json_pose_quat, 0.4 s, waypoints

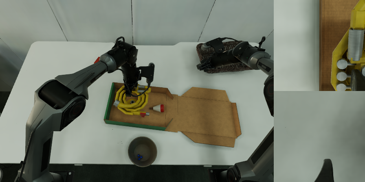R 494 -319 116, 46 22 -86, 44 -90 0, 64. L 372 27 116, 0 -8 -100, -99 12 -1, 14. Camera -1 17 750, 49 -1 -87, -2 -100 0
{"right": {"position": [0.494, -0.319, 0.116], "rotation": [0.058, -0.939, -0.216, -0.260], "gripper": 0.064}, "left": {"position": [0.372, 0.027, 0.116], "rotation": [0.028, 0.662, -0.748, 0.030], "gripper": 0.014}}

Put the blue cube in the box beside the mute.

{"right": {"position": [0.558, -0.433, 0.118], "rotation": [0.072, -0.926, -0.252, -0.273], "gripper": 0.073}, "left": {"position": [0.373, 0.027, 0.114], "rotation": [0.024, 0.659, -0.751, 0.028], "gripper": 0.000}}
